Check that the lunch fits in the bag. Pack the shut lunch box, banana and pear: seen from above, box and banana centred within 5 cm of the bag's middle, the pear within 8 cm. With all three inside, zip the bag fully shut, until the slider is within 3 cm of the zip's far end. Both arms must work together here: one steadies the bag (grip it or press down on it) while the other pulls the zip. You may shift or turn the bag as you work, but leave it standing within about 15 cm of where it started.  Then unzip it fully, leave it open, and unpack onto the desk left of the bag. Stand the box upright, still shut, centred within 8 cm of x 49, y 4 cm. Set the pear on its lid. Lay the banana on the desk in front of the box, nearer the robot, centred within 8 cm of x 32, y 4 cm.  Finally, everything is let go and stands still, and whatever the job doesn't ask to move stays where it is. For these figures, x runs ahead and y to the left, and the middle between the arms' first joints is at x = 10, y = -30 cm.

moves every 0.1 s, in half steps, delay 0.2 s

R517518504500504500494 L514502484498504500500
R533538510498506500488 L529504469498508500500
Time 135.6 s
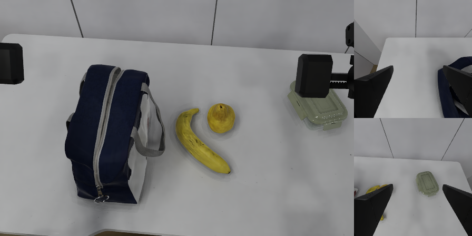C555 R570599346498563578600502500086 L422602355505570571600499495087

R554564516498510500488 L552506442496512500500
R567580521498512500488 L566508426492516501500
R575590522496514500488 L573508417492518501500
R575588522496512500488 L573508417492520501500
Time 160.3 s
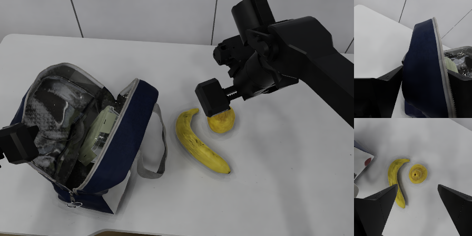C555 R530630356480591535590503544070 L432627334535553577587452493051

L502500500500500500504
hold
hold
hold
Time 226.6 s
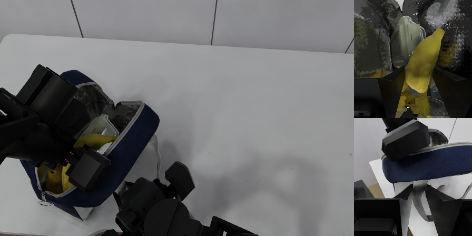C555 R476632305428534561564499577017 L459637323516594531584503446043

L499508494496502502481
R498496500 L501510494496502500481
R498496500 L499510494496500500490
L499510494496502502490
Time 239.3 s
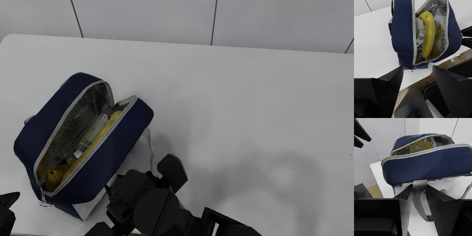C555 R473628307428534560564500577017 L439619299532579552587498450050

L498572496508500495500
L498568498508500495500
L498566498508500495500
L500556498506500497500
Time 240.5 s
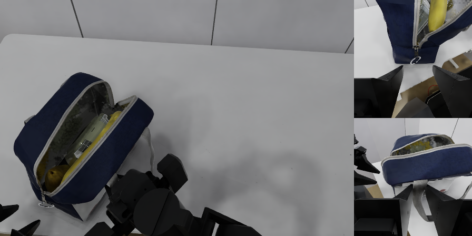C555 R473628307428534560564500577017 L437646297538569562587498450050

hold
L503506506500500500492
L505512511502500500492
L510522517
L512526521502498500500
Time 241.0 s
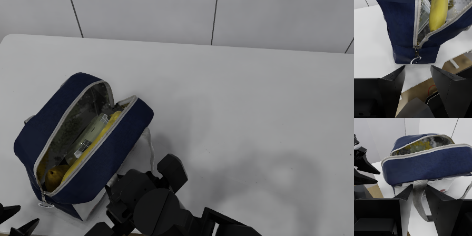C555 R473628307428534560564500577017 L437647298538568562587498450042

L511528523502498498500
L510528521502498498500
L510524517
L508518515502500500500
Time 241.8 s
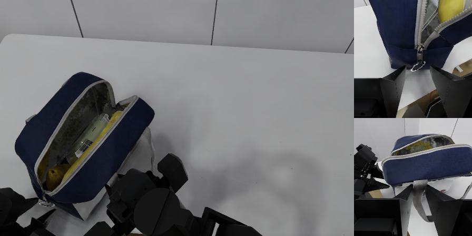C555 R473628307428534561564500577017 L441655305538566565587498451042

L500502500500500500471
L500500502500498500471
L500500500500500500484
L500500500500500500505
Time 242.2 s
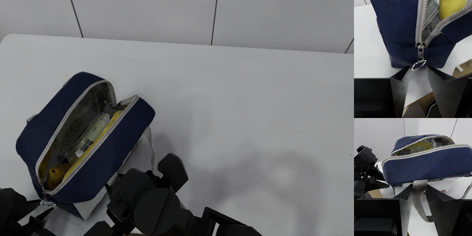C555 R473628307428534561565499576017 L441655305537567565587499451018

hold
hold
hold
hold
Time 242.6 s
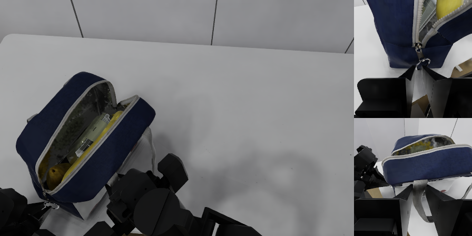C555 R473628307428534561565499576017 L441655305538566564587498451012

hold
hold
hold
L500500500500500500489
L500500500500500500489
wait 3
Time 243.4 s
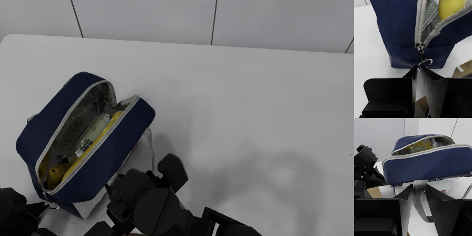C555 R473628307428534561565499576017 L441655305537566565588499452004

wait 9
L500500500500500500533
L502500500500500500533
L502500500500500500527
L498498502502498500505
hold
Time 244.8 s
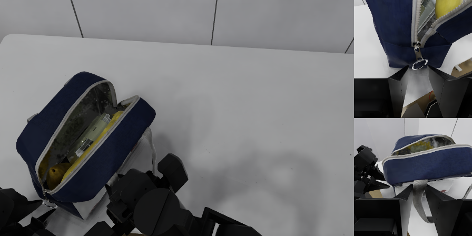C555 R473628307428534561564499576017 L442655305538567564587498451035

hold
hold
hold
hold
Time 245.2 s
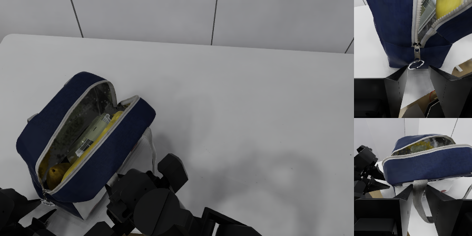C555 R473628307428534561564499576017 L441655305538566565587498451036

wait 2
L498504498498500500500
L498508498
L496510498496500502500
L498510498
L498508500496498502500
L500504500
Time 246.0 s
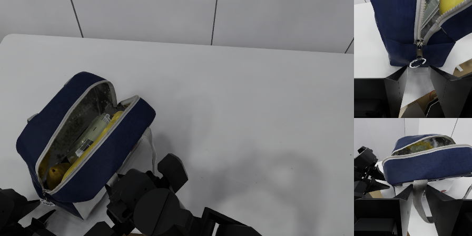C555 R473628307428534561564499576017 L441656305537567564588498452036

L502500502
L502498504
L502500504
hold
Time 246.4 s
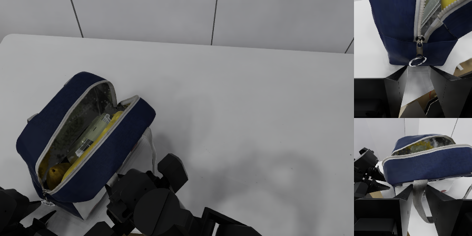C555 R473628307428534561564499576017 L441658305536569563588498452036

hold
hold
hold
hold
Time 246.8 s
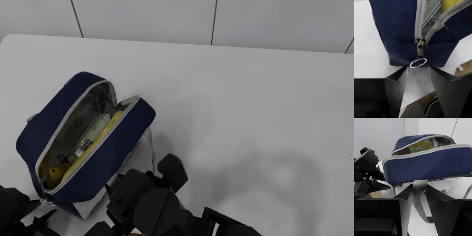C555 R473628307428534561564499576017 L441658305536568564588498453036

hold
L500500504
L503498506
L503498508
L503500508
L501500508
L500500500
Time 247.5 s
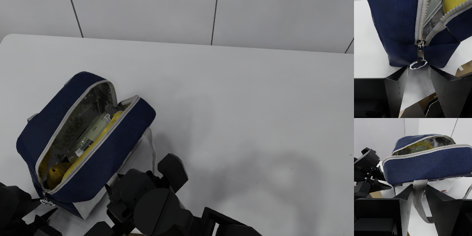C555 R473628307428534561565499576017 L441658306535569563588498453036

L500500500
hold
hold
hold
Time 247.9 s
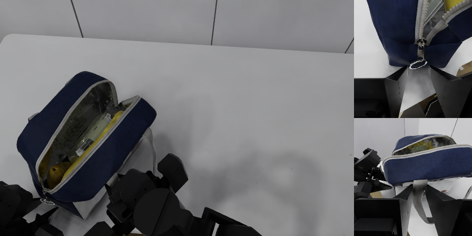C555 R473628307428534561564499576017 L441658307535569563588498453036

L500498500500500500476
L500498500500500500476
L502498500500500500489
L502500500500500500508
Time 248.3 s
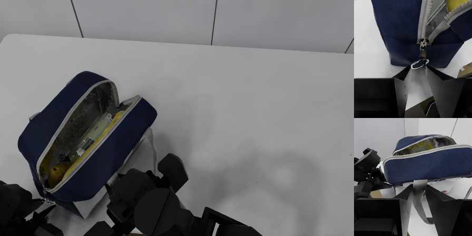C555 R473628307428534561565499576017 L441658307535569563588498453015

L500500500
hold
hold
L500500500
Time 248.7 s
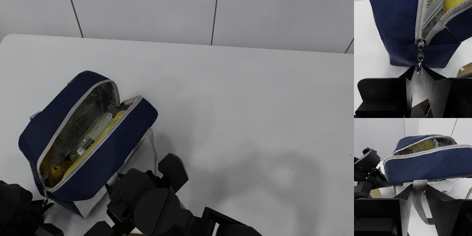C555 R473628307428534561565499576017 L441658307535569563588498453012

hold
hold
L500500500500500500489
L500500500500500500489
hold
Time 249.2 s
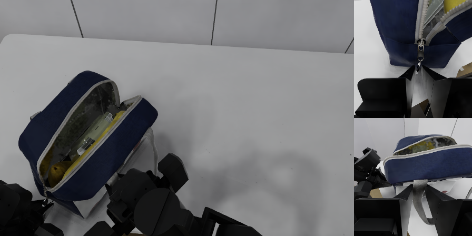C555 R473628307428534561565499576017 L441658307535569563588498453007

hold
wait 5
R498498500 L497488492502500498500
R498498502 L492474485504500498500
R494496503 L490458479506500497500
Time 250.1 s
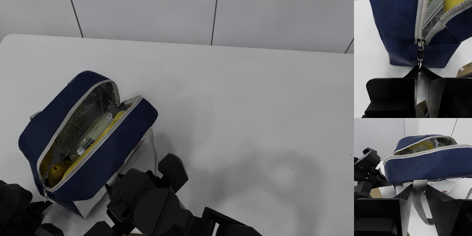C555 R473628307428534561565499576017 L441658307535569563588498453001

R494492505 L489442477510500495500
R492490505 L492434483508500495500
R490490505 L495432489
R487490508 L498430496498500500500
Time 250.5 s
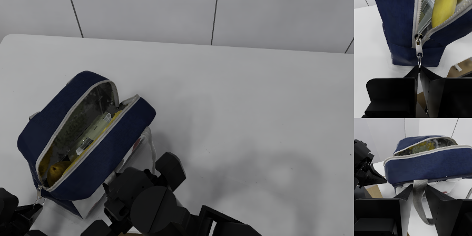C555 R472628307428534561564500577017 L439649303537566565588498452001

R485490508 L500430502494502503500
R483490510 L505430506490502505500
R481492510 L507434507489502507500
R481494510 L507436511489500507500
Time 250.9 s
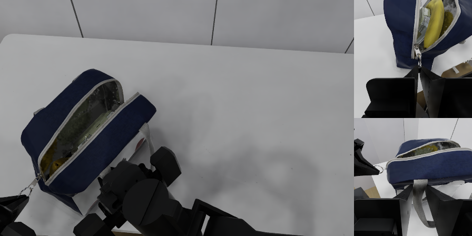C555 R470626309429534561565499576017 L439635302537567564588498452001

R483492514 L511438513487502508500
R488494515 L519442524487502508500
R490494515 L522448534487502508500
R491494513 L527456541487502508500
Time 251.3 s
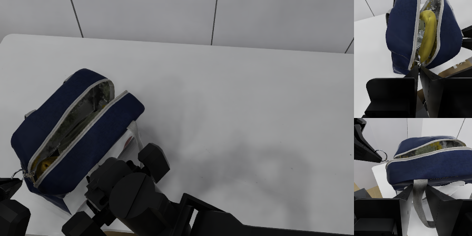C555 R465625310427535559562500578017 L441623305533575558587499452001

R491496511 L529462545485502508500
R493496509 L534470549487502508500
R495498507 L534474553487500508500
R495498507 L536478554489500505500
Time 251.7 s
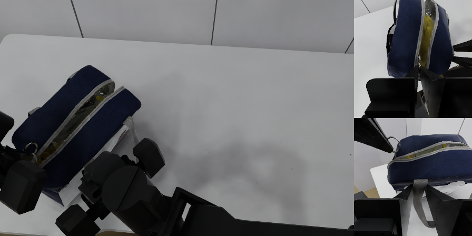C555 R464625312427534559563500577017 L445617312529582549587499451001

R494496505 L534478555489500507500
R494498505 L534480557489500507500
R494500501 L533482559489500507500
L533484559489500507500
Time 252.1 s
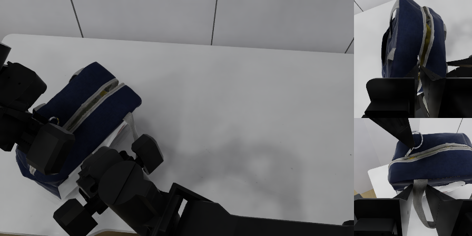C555 R463624314428534561565500576017 L454613323525589538586497449001

R496502498 L531484561489500509500
R496502498 L531484563489498509500
L529486561489498509499
R500500498 L529492561493498507499
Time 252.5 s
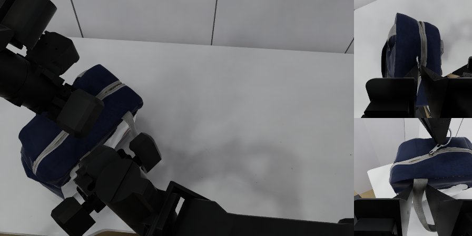C555 R462624314428534561565499576017 L462611333522594528586496448002

R500502500 L529498561497498506499
L531504561
L531508561498500502499
R500504498 L531514559
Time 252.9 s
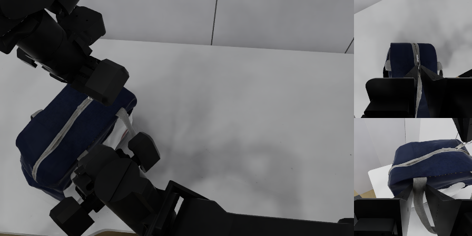C555 R461623314428533561564500576016 L469611345517596524586497449002

R500504498 L530518555
R500504498 L530530549
L527540545
R500504500 L523548542498500502500
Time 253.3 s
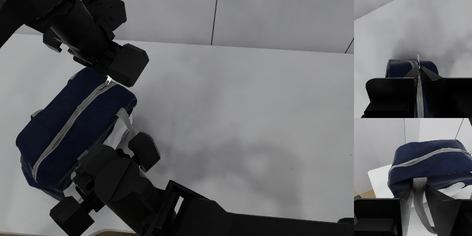C555 R462623314428534561565500576016 L475614356516596523586497449002

L520552538
R500502496 L517556528494500505500
R498500496 L514562521492500505500
R498502496 L510566515491500507500
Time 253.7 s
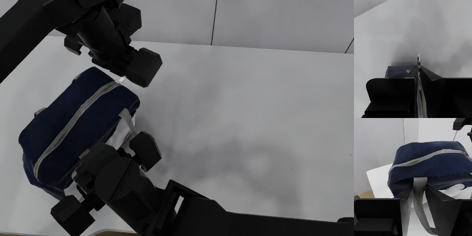C555 R462624315429534562566499575016 L479624363514597521586498449001

R498502496 L507568511487500508500
R497502494 L507566507485500508500
R497502494 L506578503483500510500
R500500500500500500490 L500500500500500500500
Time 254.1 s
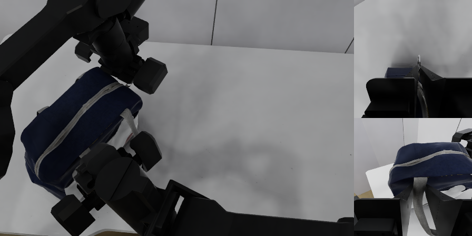C555 R462624315429534562566499575016 L480633366510598517586500449001

R500500500 L500500500500500500500
R500502496 L504524502
R500502496 L502514500
R498502498 L502510498
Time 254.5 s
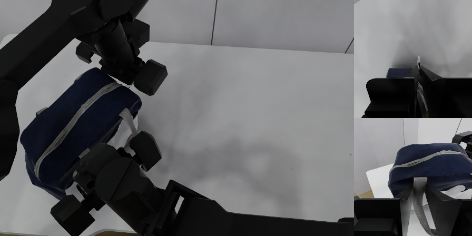C555 R462623315429533562566499575016 L479634366508598516586501449001

L502508498
L502506498
L502506498
L502504500
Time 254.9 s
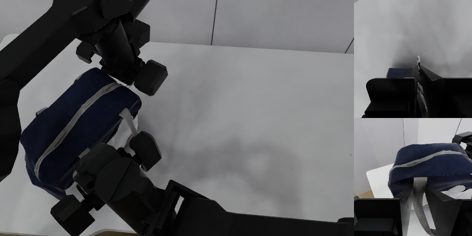C555 R462623315429533562566499575016 L479634366507598516586502449001

L500504498
L500504498
L502506498
L504506502
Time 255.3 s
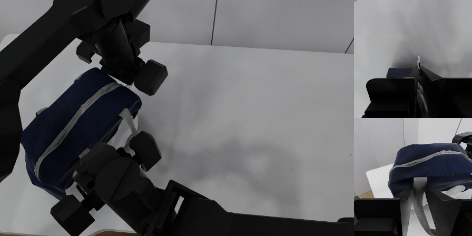C555 R462623315429533562566499575016 L479634366508599515586501449001

L507506505500500498500
L504506504
L505506506502500498500
L509504509502500496500
L509508509502498496500
L507506511
R500502496 L507508507
R500502496 L505510508
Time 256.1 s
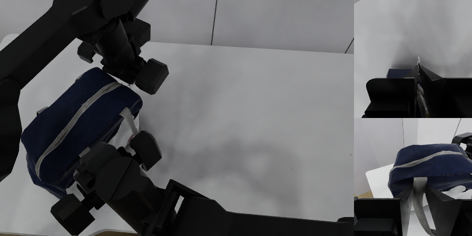C555 R462623315429533563566499575016 L480634367510598516586500450001

R500502496 L505508506
R498502496 L505510508502500498500
R498502496 L505508506
R498502496 L502508504
